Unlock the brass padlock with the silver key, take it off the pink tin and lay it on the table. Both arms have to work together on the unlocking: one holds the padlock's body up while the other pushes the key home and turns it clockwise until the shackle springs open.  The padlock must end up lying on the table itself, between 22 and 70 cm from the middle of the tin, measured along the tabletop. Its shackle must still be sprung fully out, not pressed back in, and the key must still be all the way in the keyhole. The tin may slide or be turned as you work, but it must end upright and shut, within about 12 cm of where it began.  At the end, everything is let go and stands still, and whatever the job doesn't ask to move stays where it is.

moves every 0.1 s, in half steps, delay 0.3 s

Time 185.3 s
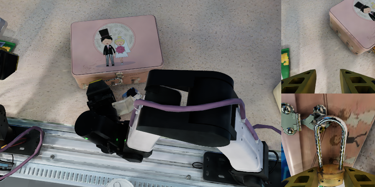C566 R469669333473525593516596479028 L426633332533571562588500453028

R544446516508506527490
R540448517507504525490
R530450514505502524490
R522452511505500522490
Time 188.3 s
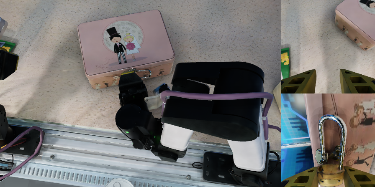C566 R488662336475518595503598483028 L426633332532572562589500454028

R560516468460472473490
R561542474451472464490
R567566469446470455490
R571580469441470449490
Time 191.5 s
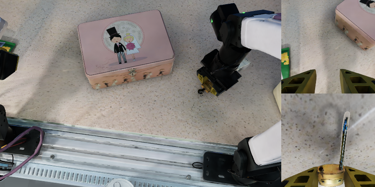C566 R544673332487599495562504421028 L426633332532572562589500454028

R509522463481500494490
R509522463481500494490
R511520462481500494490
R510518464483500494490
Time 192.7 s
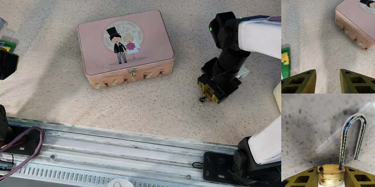C566 R546678328489599487562496421028 L426633332532572562589500454028

hold
R499502504502500500522
R499508504502500500522
R499508504502500500517
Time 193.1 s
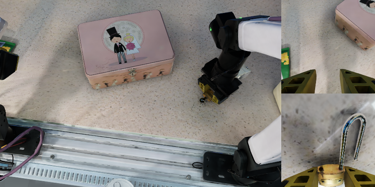C566 R546678327490599487562496421028 L426633332532572562589500454028

R498506502
R499486504
R499466504
R499432504
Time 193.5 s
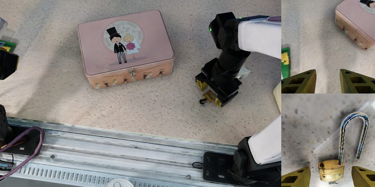C566 R546678327490599486562495421049 L426633332532572562589500454028

R497400510
R496374515508500503500
R499364504
R499404492
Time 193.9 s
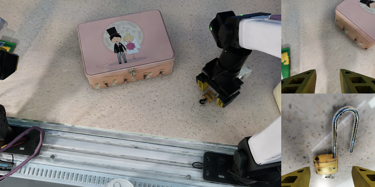C566 R546674327491598484562493422049 L426633332532572562589500454028

R500446486
R502478484
R499484494
R498486502
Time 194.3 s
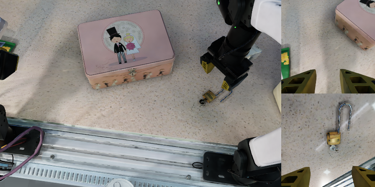C566 R546657330490599488562497421049 L426633332532572562589500454028

R497486506506500501500
R497486508506500501500
R497488508506500501500
R497490506
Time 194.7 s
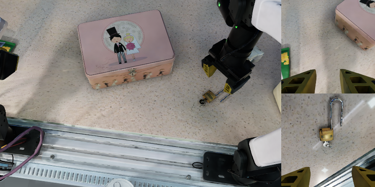C566 R546657327491598484562493422049 L426633332532572562589500454028

R497496504
hold
hold
hold
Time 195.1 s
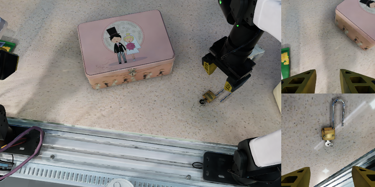C566 R546655328490599486562495421049 L426633332532572562589500454028

hold
R498506500502484502512
R498512500504466501512
R498518498506452501506
R498524498506444501500
R498528498508440499500
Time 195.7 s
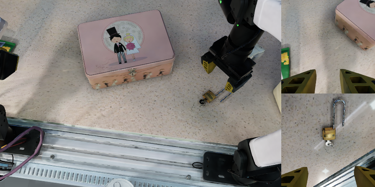C566 R546655328490599487562496422055 L426633332532572562589500454028

R499534496508438499500
R499536496508438499500
R500536498508438499500
R498534502510438499500
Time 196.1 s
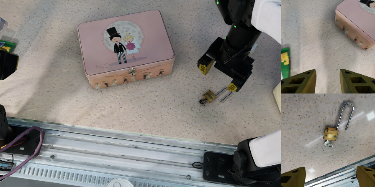C566 R545656328492599487580499440061 L426633332532572562589500454028

R498534502510436499500
R498534502510436499500
R500534500510436499500
R500534502510438499500
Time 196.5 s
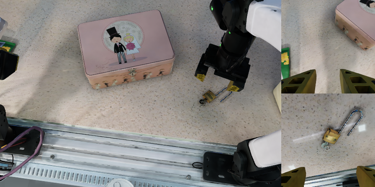C566 R545659327495599488594501465061 L426633332532572562589500454028

R498534502510438501500
R499532504512438500500
R498532502512436500500
R496532502512436500500
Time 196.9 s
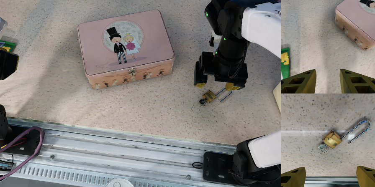C566 R545662327498599489600502493061 L426633332532572562589500454028

R497532504512436500500
R497532504512436500500
R497530504512436500500
R497530504512436500500
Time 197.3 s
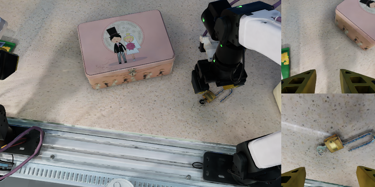C566 R544665326499600492598503522061 L426633332532572562589500454028

R495530505512436500500
R497526504510454501500
R497520506508470501500
R499516506506482501500
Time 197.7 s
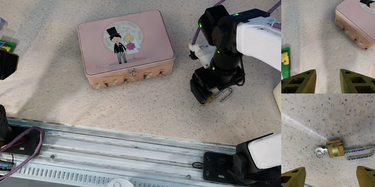C566 R544668326500600495587502549061 L426633332532572562589500454028

R499514504506488501500
R498514502504492499500
R500514500504494499500
R500512500
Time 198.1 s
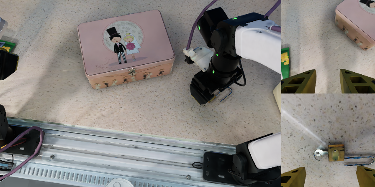C566 R544669326500600497579502561061 L426633332532572562589500454028

R498508500
R498502502
hold
hold
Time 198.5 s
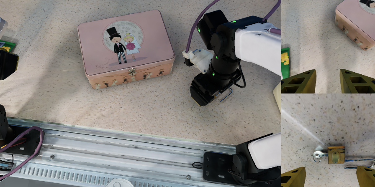C566 R544671326501600498578501563061 L426633332532572562589500454028

hold
hold
hold
R500514498
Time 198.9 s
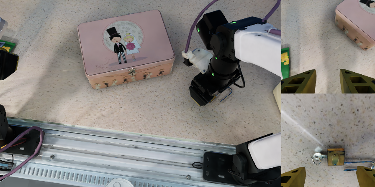C566 R544671327500600499577500563061 L426633332532572562589500454028

R498524498500498500500
R496530499
R496526502
R497524506
R499526504
R498528502
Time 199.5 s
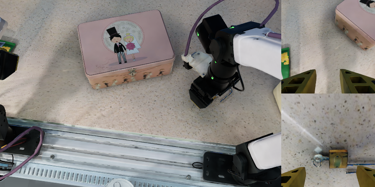C566 R544673326500600500577500564061 L426633332532572562589500454028

R500526500
R500524500
R500526500
R500522498
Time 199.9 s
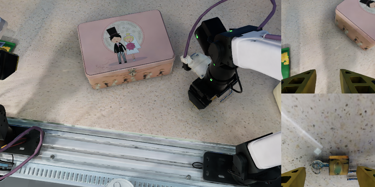C566 R543675326500600501577500564061 L426633332532572562589500454028

R500518498
R500512500
R500512498
R502512498494498499500
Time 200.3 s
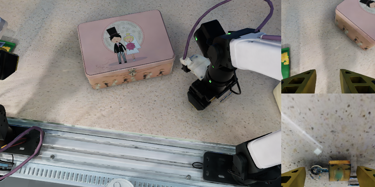C566 R543677326500600501577500564061 L426633332532572562589500454028

R502508498
hold
hold
hold
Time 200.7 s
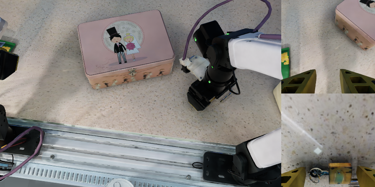C566 R543679326500600500577500564061 L426633332532572562589500454028

hold
R498500502500502500495
R498500502500502500495
R498498502500502500493
R498498502500502500493
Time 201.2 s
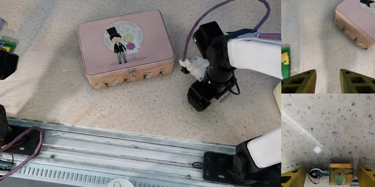C566 R543679326501600499576500565060 L426633332532572562589500454028

R498498502500502500493
R498498500500502500493
R498498502500502500493
R498498500500502500494
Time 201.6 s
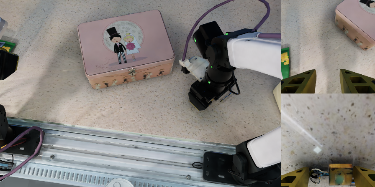C566 R543679326501600499576500565051 L426633332532572562589500454028

R498498502500502500495
hold
hold
R498498500500500500506
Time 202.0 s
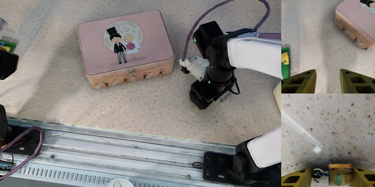C566 R543679326501600499576500565045 L426633332532572562589500454028

hold
hold
hold
R500500500500500500517
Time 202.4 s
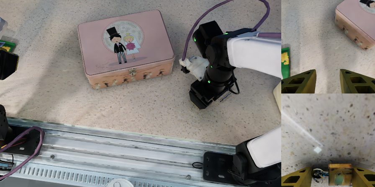C566 R543679326501600499576500564045 L426633332532572561589500454028

R500500500500500500517
R500500500500500500511
hold
hold
hold
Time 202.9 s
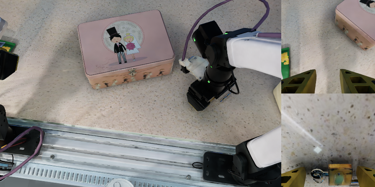C566 R543679326501600499576500565061 L426633332532572561589500454028

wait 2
R500484500
R500470500
R502442498
R501420496
R503402492
R506398485
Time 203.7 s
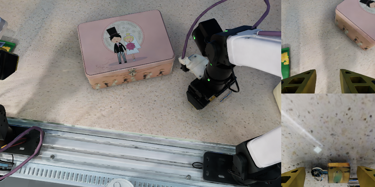C566 R543678327501600499576500565061 L426633332532572561589500454028

R509432477
R511466472492500499500
R509490473492500499500
R508494481
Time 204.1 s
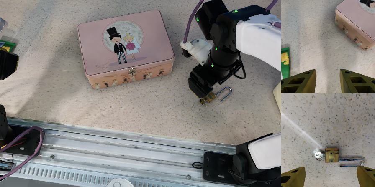C566 R542665330500600502576499565061 L426633332532572561589500454028

R504492487
R505492491
R503494494
R501496496
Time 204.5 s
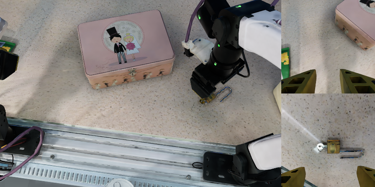C566 R543661328501600499576500565061 L426633332532572561589500454028

hold
hold
hold
hold
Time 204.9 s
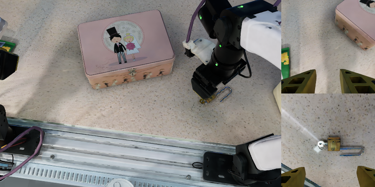C566 R543660327501600499576500565061 L426633332532572561589500454028

hold
hold
hold
hold
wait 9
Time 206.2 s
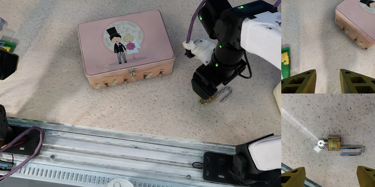C566 R543660327501600499576500565061 L426633332532572561589500454028

hold
hold
hold
hold
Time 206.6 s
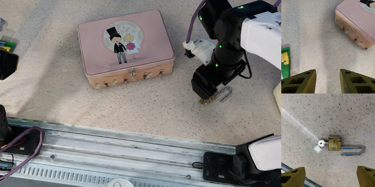C566 R543660326501600499576500565061 L426633332532572561589500454028

done
